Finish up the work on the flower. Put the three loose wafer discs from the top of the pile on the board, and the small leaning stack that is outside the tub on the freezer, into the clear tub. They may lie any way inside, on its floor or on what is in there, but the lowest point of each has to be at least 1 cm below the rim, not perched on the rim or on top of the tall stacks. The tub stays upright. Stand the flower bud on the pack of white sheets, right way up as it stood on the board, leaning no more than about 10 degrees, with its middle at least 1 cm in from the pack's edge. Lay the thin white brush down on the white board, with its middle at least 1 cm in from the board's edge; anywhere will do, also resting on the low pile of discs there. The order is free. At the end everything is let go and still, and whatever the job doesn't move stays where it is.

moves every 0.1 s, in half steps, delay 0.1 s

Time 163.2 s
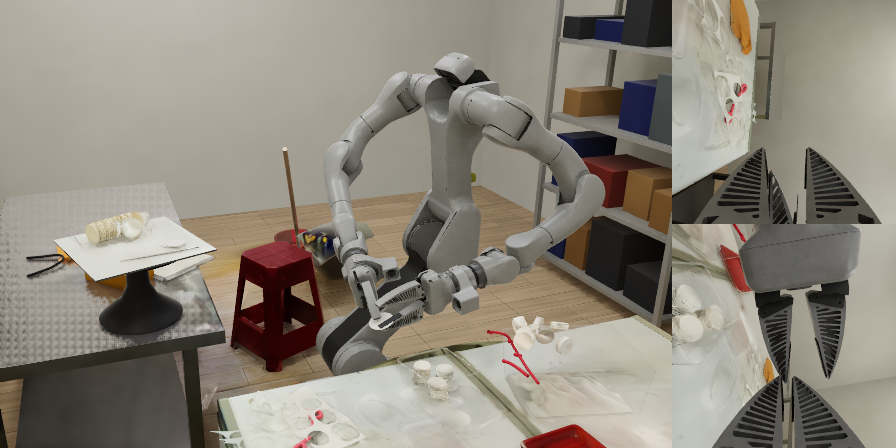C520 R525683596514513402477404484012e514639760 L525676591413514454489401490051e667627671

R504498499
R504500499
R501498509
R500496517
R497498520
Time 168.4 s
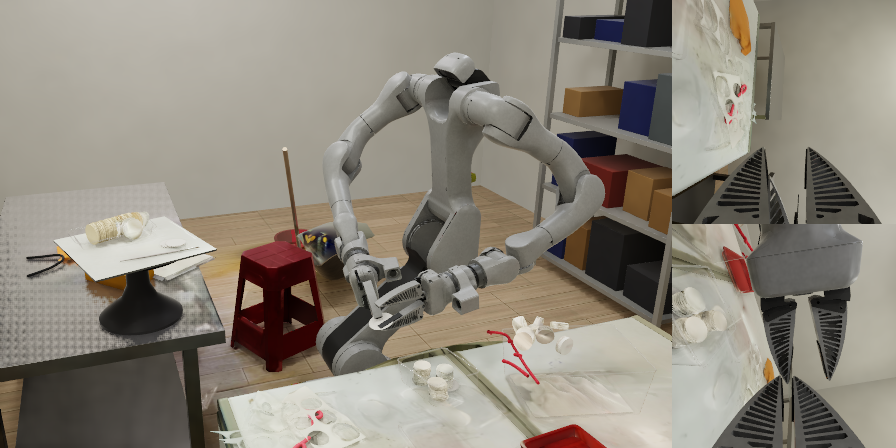C520 R526683597514513402478404484012e514639761 L525676591413514454489401491051e667627671

R500496494
R499496496499500497488
R499494496499500497488
hold
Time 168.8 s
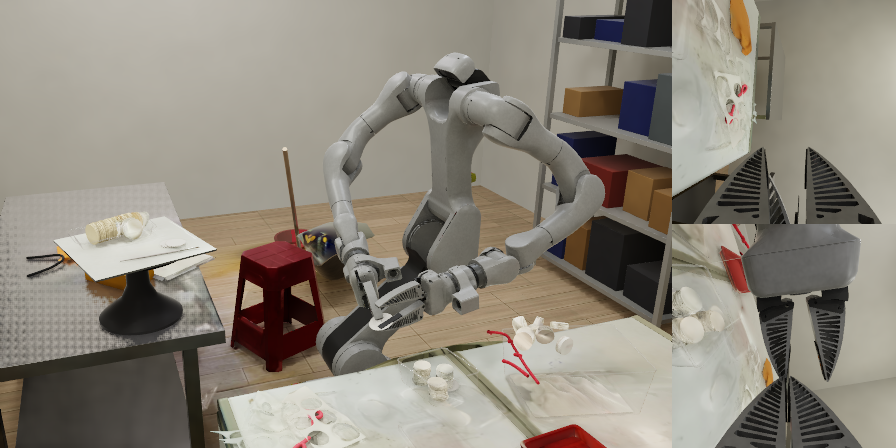C520 R526683597514513402477404484002e514639760 L525676591413515454488401490052e667627671

hold
hold
hold
hold
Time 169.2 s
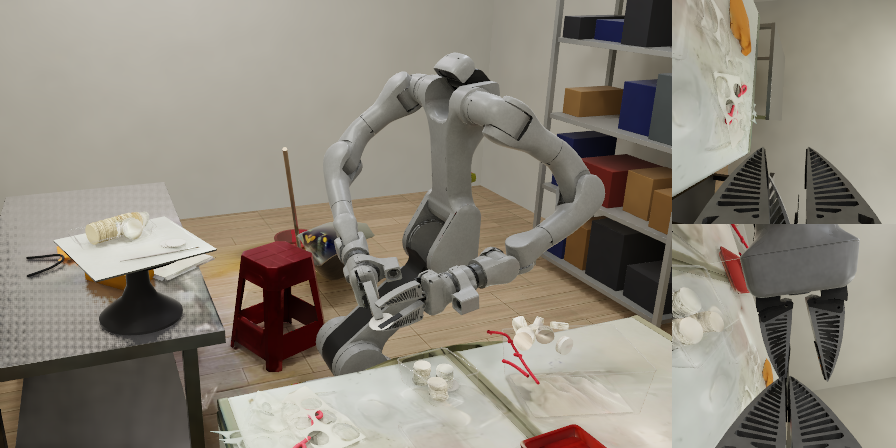C520 R526682597514513402477404484002e514639760 L525676590413515453489401491052e667627671

R499500502
R499500504
R496500505
R496500505
R495500507
R495500507
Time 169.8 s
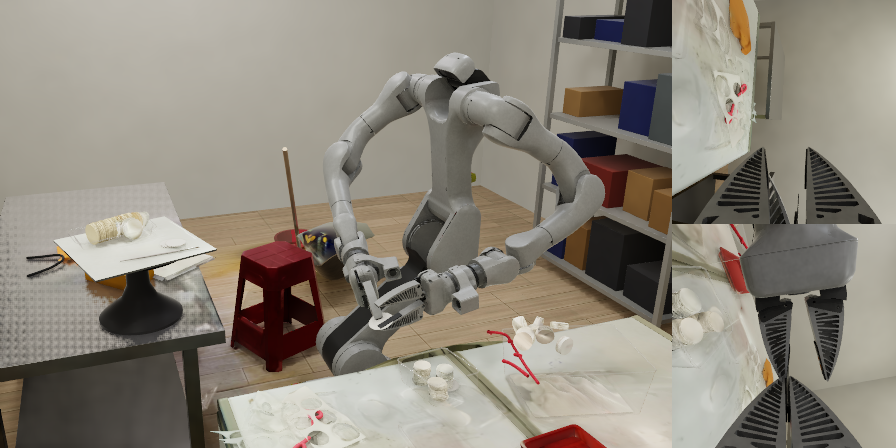C520 R525682597514512402476404484002e514639761 L525676591412514454489401490052e667627671

R495500507 L501500496
R496500505 L504500495
R496500505 L505500493
R497500503 L505502493
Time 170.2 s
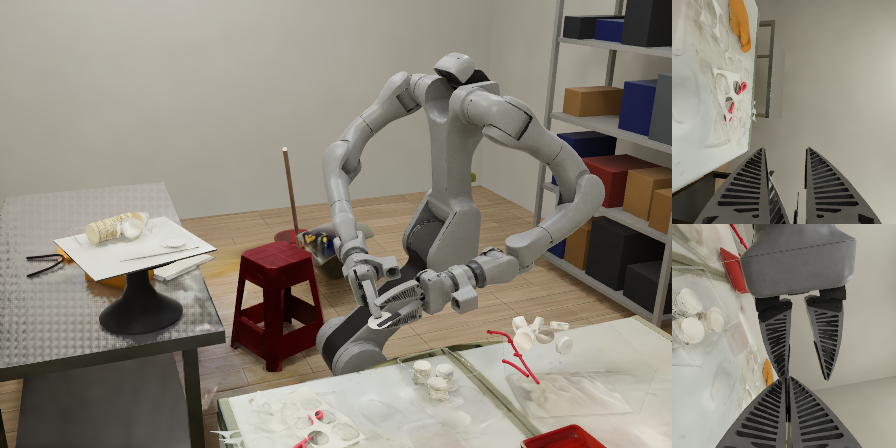C520 R525682598514512402476404484002e514639761 L525676592412514455489401490052e667627671

L505502491
L505502491
L505502491
L505502491
L505502491
L505502491
L505502491
L505502491
L505502491
L505502491
L505502491
L505502491
L505502491
L505502491
L505502491
L505502491
L505502491
L505502493
L505502493
L505502491
L505502491
L505502493
L505502493
L505502491
L505502491
L505502493
L505502493
L505502493
L505502493
L505502493
L505502491
L505502493
L505502493
L505502493
L505502493
L505502493
L505502493
L505502493
L505502493
L505502493
L505502493
L505502493
L505502493
L505502493
L505502493
L505502493
L505502493
L505502493
L505502493
L505502493
L505502493
L505502493
L505502493
L505502493
L505502493
L505502493
L505502493
L505502493
L505502493
L505502493
L505502493
L505502493
L505502493
L505502493
L505502493
L505502493
L505502493
L505502493
L505502493
L505502493
L505502493
L504502495
L504502495
L505502493
L505502493
L505502493
L504502495
L504502495
L505502493
L505502493
L504502495
L504502495
L504502495
L504502495
L504502495
L504502495
L504502495
L504502495
L504502495
L504502495
L504502495
L504502495
L504502495
L504502495
L504502495
L504502495
L504502495
L504502495
L504502495
L504502495
L502502494
L502502494
L504502495
L504502495
L502502494
L502502494
L504502495
L504502495
L502502494
L502502494
L504502495
L504502495
L502502494
L502502494
L504502495
L504502495
L502502494
L502502494
L504502495
L504502495
L502502494
L502502494
L504502495
L504502495
L502502494
L502502494
L504502495
L504502495
L502502494
L502502494
L504502495
L504502495
L502502494
L502502494
L504502495
L504502495
L501502496
L501502496
L502502494
L502502494
L503502497
L503502497
L502502494
L502502494
L501502496
L503502497
L504502495
L502502494
L501502496
L501502496
L502502494
L502502494
L503502497
L503502497
L501502496
L501502496
L502502494
L501502496
L501502496
L501502496
L501502496
R499502504 L503502497
R497502503 L503502497
R497502503 L502502494
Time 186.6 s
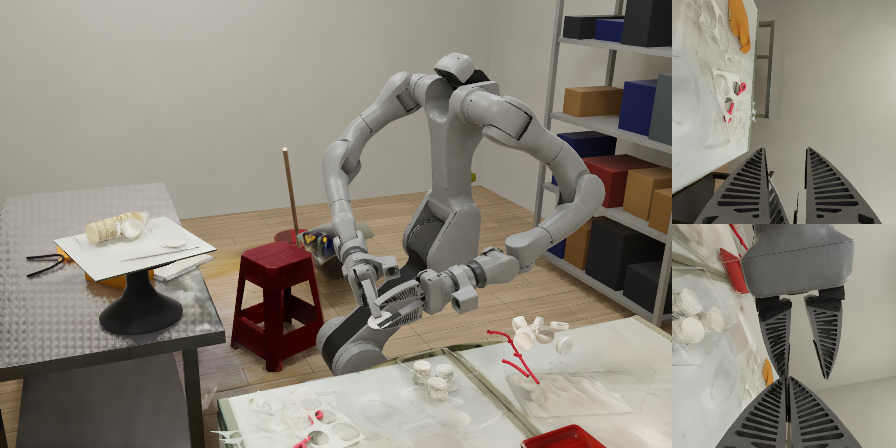C520 R525682598515512402476404484002e513639762 L525675591412514454489401491052e667627671

R496502505 L502502494
R496502505 L502502494
R496502505 L505502493
R496502505 L505502493
R496502505 L505502493
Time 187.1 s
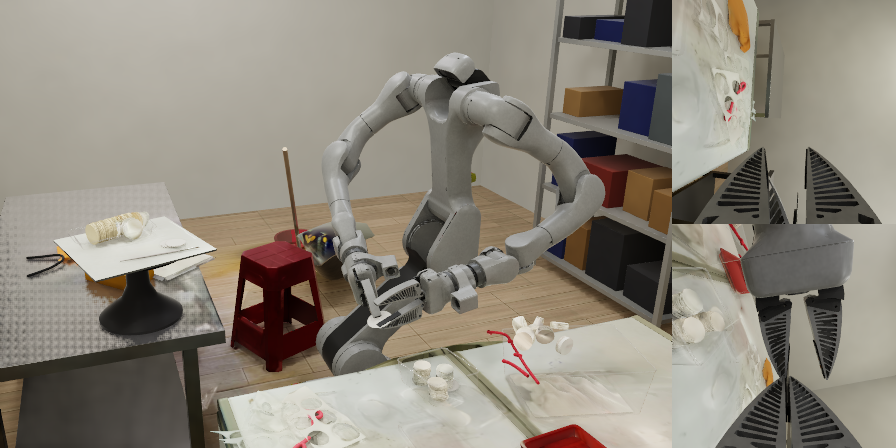C520 R525682599515512402476404484002e513639762 L524675592412514455489401491052e667627671

R496504505 L505504491
R497504503 L505504491
R497504503 L505504491
R497504503 L505504491
R497504503 L505504491
R497504503 L505504491
R497504503 L505504491
R497504503 L505504491
R497504503 L505504491
R497504503 L505504491
R497504503 L505504491
R497504503 L505504491
R497504503 L505504491
R497504503 L505504491
R496504505 L505504491
R496504505 L505504491
R497504503 L506504489
R497504503 L506504489
R499504504 L506504489
R497504503 L506504489
R497504503 L506504489
R497504503 L506504489
R497504503 L506504489
R499504504 L506504489
R497504503 L506504489
R497504503 L506504489
R497504503 L506504489
R499504504 L506504489
R497504503 L506504489
R497504503 L506504489
R499504504 L506504489
R499504504 L506504489
R497504503 L506504489
R497504503 L506504489
R499504504 L506504489
R499504504 L506504489
R497504503 L507504487
R497504503 L507504487
